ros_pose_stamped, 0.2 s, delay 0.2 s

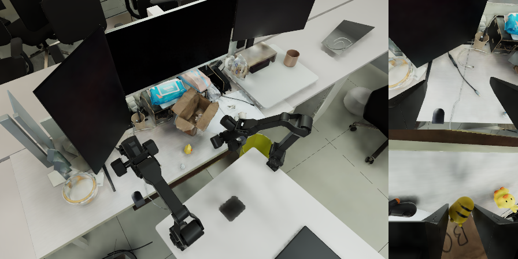R 287 -142 56, 51 30 -80, -5 94 32, 28. L 352 298 300, 75 -3 -66, -2 -100 2, 85. Camera -224 422 1230, 45 -36 -82, -62 -78 0
right_pose: {position: {x: 0.2871, y: -0.1421, z: 0.0563}, orientation: {x: 0.018, y: 0.949, z: 0.165, w: 0.267}}
right_gripper: {position: 0.0281}
left_pose: {position: {x: 0.3520, y: 0.2980, z: 0.2997}, orientation: {x: 0.911, y: -0.008, z: 0.412, w: 0.013}}
left_gripper: {position: 0.0854}

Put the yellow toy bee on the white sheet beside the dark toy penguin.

right_pose: {position: {x: 0.2918, y: -0.1389, z: 0.0545}, orientation: {x: 0.019, y: 0.953, z: 0.157, w: 0.257}}
right_gripper: {position: 0.0216}
left_pose: {position: {x: 0.3521, y: 0.2979, z: 0.2998}, orientation: {x: 0.911, y: -0.008, z: 0.413, w: 0.013}}
